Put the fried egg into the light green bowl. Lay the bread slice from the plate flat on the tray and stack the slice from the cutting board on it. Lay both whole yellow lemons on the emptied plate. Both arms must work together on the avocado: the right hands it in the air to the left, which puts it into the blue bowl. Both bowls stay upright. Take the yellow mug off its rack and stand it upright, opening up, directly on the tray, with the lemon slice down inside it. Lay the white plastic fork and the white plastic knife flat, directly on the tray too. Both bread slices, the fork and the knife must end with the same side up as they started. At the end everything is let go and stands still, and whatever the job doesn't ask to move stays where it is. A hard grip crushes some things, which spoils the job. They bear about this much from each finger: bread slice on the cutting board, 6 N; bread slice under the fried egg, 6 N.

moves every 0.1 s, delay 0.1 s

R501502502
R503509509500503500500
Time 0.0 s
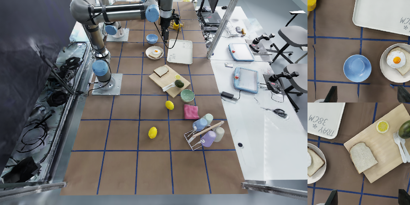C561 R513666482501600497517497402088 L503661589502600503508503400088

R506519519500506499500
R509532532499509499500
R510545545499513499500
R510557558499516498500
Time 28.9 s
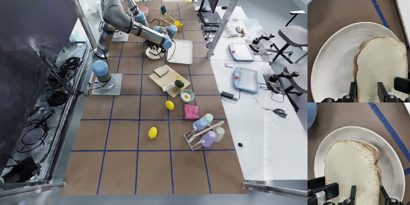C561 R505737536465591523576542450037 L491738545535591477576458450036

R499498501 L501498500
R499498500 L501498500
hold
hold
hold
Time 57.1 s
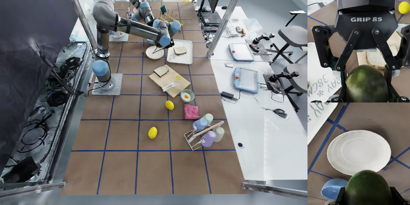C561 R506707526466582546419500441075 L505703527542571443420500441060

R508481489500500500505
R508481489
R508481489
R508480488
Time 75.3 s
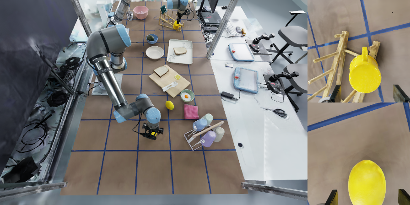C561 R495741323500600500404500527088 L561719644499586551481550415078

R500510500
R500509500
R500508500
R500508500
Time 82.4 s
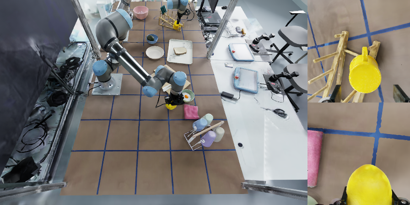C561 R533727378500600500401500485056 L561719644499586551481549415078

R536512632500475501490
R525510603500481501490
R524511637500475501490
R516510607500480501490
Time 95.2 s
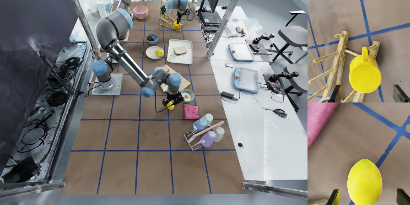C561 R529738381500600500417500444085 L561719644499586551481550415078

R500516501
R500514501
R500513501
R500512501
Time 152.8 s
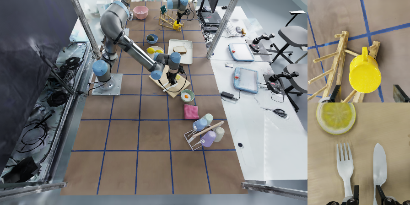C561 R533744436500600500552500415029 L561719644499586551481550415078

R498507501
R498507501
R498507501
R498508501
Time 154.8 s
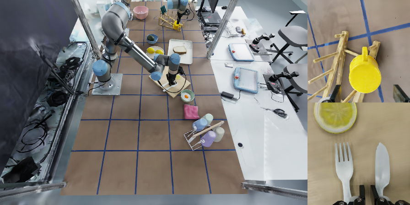C561 R533747436500600500553500415007 L561719644499586551481550415078

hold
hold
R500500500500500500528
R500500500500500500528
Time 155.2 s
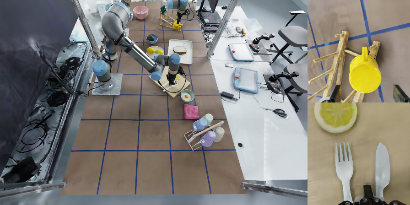C561 R533747436500600500553500415001 L561719644499586551481550415078

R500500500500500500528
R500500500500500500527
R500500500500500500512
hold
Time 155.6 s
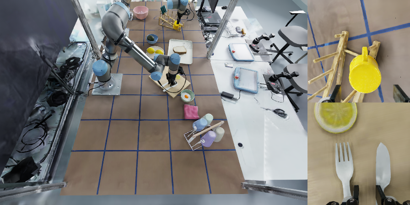C561 R533747436500600500553500415029 L561719644499586551481550415078

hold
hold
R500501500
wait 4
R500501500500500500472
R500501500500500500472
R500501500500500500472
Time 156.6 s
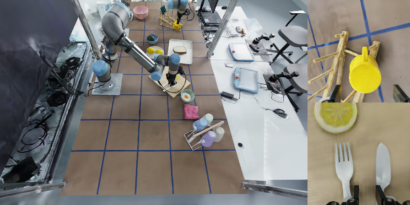C561 R533747436500600500553500415028 L561719644499586551481550415078

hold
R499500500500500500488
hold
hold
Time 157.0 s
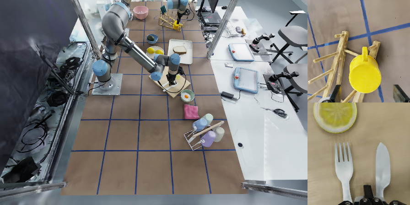C561 R533748436500600500553500415001 L561719644499586551481550415078

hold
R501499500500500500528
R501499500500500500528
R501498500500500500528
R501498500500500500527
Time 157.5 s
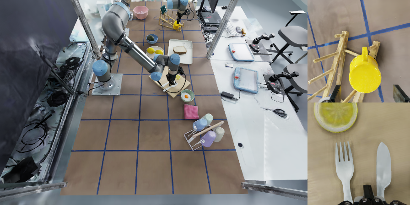C561 R533748436500600500553500415009 L561719644499586551481550415078

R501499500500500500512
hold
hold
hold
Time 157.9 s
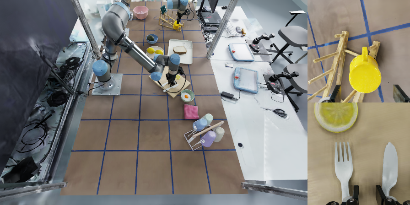C561 R533748436500600500553500415029 L561719644499586551481550415078

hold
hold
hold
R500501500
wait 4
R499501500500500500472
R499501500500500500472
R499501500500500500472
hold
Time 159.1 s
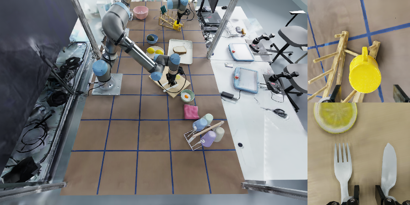C561 R533748436500600500553500415020 L561719644499586551481550415078

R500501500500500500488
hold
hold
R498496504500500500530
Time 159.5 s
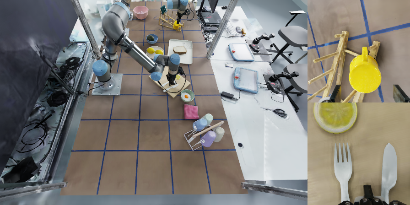C561 R533748436500600500553500415001 L561719644499586551481550415078

R496491508500499500530
R494487511500499500530
R493483514500499500529
R493483514500498500514
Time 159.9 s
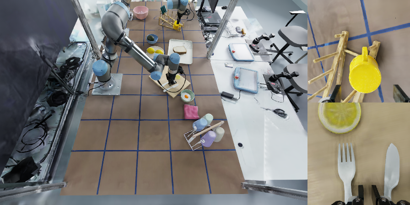C561 R532747438500600500554500416023 L561719644499586551481550415078

R493487513
R494492512
R495496510
R495499509
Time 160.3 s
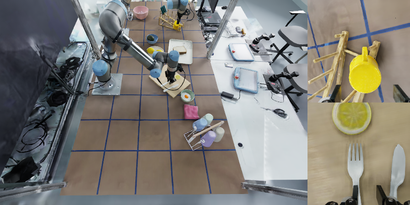C561 R531744441500600500555500416031 L561719644499586551481550415078

R496500507
R497501506
R497501506
R498500505500499500500
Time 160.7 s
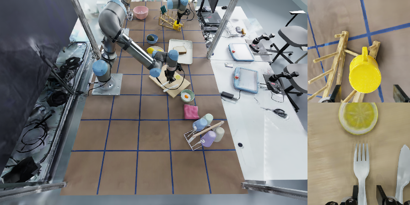C561 R530744443499600500555500417031 L561719644499586551481550415078

R499501504
R499501502
R500502501
R500503501
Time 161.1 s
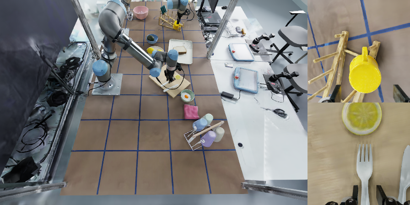C561 R529745444499600500555500417031 L561719644499586551481550415078

R500503501
R500504501
R500504500
R499504500
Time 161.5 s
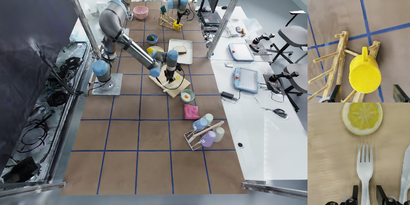C561 R529745444500600500556500417031 L561719644499586551481550415078

R499504500
R499504500
R500504500
R500503500
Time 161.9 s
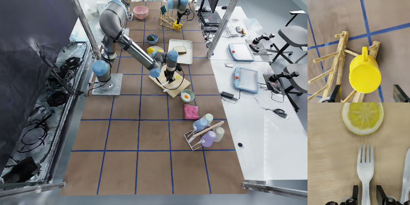C561 R529746444500600500556500417031 L561719644499586551481550415078

R500502500
hold
hold
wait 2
R500500500500500500469
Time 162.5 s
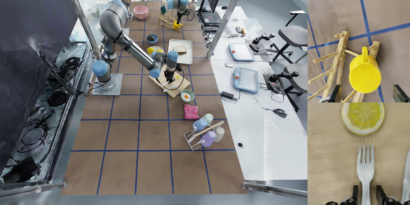C561 R529747444500600500556500417031 L561719644499586551481550415078

R500500500500500500469
R500500500500500500469
hold
R500500500500500500486
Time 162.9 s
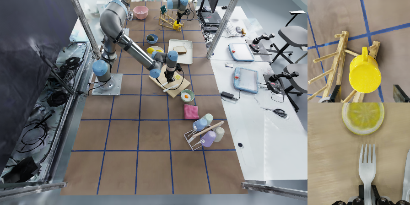C561 R529747444499600500556500417014 L561719644499586551481550415078

R500500500500500500488
R500500500500500500488
R500494500500500500488
R500488500
R500482500
R501478500
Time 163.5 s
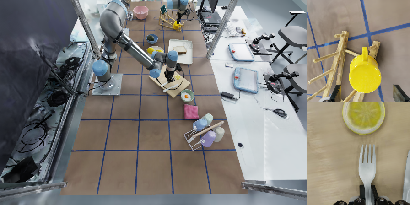C561 R529747444499600500556501417013 L561719644499586551481550415078

R501482500
R501487500
R501491500
R501494500
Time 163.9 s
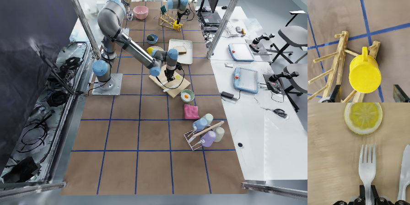C561 R529743444499600500556501417013 L561719644499586551481550415078

R502496500
R502496500
R502497500
R501497500
R501497500
R501497500
R501497500
R501498500
R501498500
R501498500
hold
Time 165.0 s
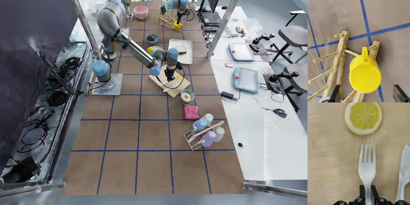C561 R529742444499600500556501417013 L561719644499586551481550415078

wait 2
R503500501
R508500507500503500490
R517499515500506500490
R527500527500510500490
R536500539500514500490
R545501552500518500490
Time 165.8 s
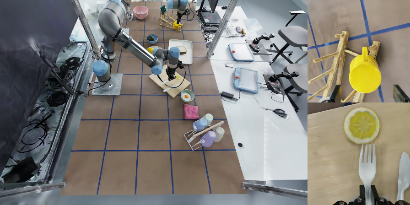C561 R533741447500600500552500415013 L561719644499586551481550415078

R551501564500521500490
R554502576500524501490
R555503587500526501490
R552504595500527501490
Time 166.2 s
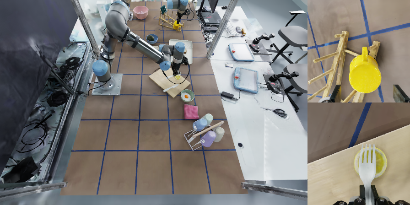C561 R545740462500600500537500407013 L561719644499586551481550415078

R548506602500527501490
R543507605500527500490
R536509606500526500490
R529509602500525500490
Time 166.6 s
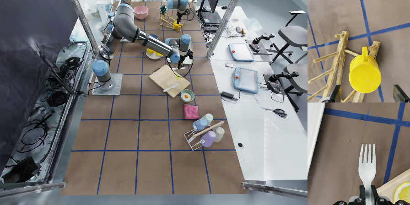C561 R556741485500600500516500401013 L561719644499586551481550415078

R522510596500523500490
R515509585499520501490
R510509570499516501490
R506508552499512501490
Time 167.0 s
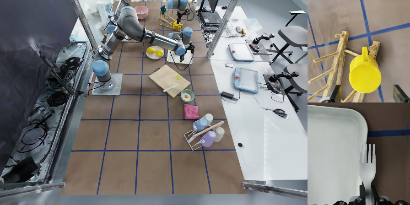C561 R562742506500600501498501400013 L561719644499586551481550415078

R503507533500508500490
R501505519500505500490
R500505509
R500504504
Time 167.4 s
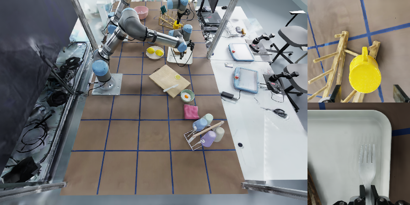C561 R563743518500600500489500401013 L561719644499586551481550415078

R500504502
R500504501
R500503500
R500503500
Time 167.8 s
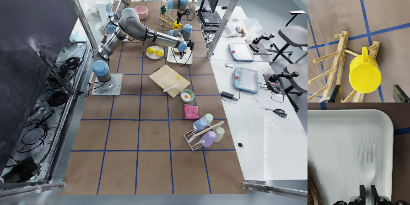C561 R563743519500600500487500401013 L561719644499586551481550415078

R500503500
R500503500
R500503500
R500502500
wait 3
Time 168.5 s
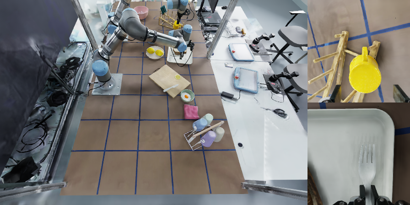C561 R564744519500600500487500401013 L561719644499586551481550415078

hold
R500502500
R500504500
R500506500
R500507499
R499508499
R499508499
R499508499
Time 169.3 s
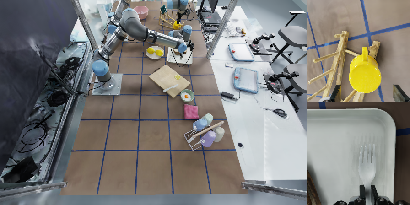C561 R564745519500600500487500401013 L561719644499586551481550415078

R499507499
R499507499
R499506499
R499506499
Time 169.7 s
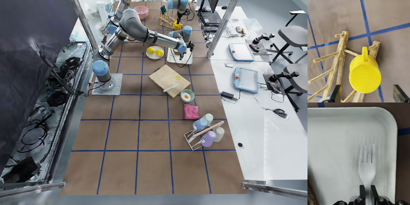C561 R564746519500600500487500401013 L561719644499586551481550415078

R499505499
R499505499
R499505499
R499505499
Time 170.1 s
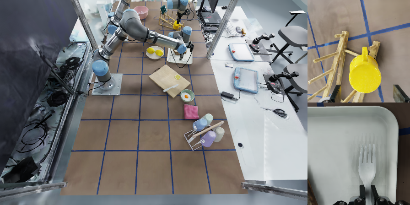C561 R564747519500600500487500401013 L561719644499586551481550415078

R499506499
R499506499
R499506499
R499505499
